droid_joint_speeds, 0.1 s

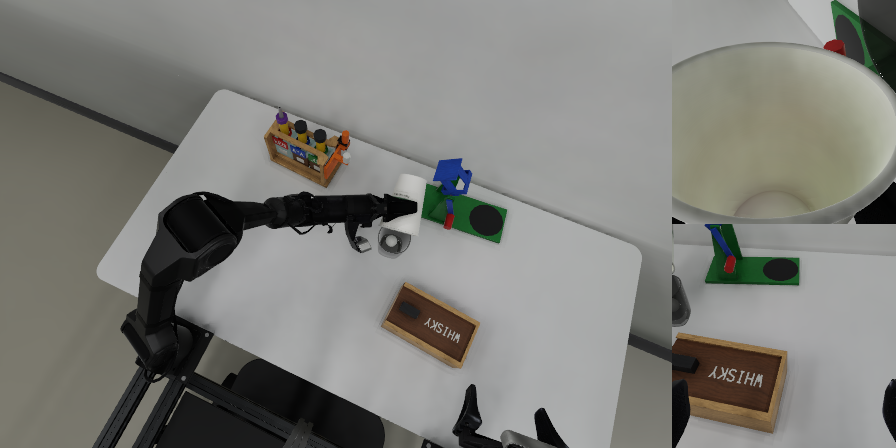R joints 2 16 -26 6 48 -7, 156 -284 242, 82 11 -56, 12 -99 -1, 100. L joints -24 125 -67 47 -55 89, 439 -24 147, 49 -86 -13, 30 30 -90, 73. Camera 109 -19 869, 31 14 -94, 42 -91 0

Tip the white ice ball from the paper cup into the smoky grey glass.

[0.23, 0.47, 0.00, -0.04, -0.51, 0.06, 0.00, 0.03, 0.03, -0.12, 0.21, 0.13, -0.48, 0.29]
